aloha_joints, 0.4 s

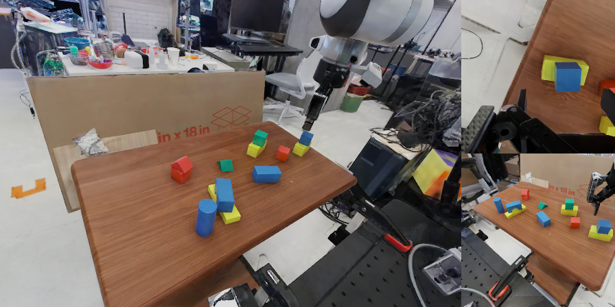R joints -21 35 0 -109 3 146 -50, 595 -228 87, 3 0 -100, -45 89 -1, 79. Camera 278 298 333, 63 -53 -57, -54 -82 17
[-0.358, 0.608, -0.005, -1.899, 0.048, 2.544, -0.866, 0.89]

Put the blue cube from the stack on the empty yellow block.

[-0.356, 0.505, -0.010, -1.936, 0.042, 2.455, -0.862, 1.00]
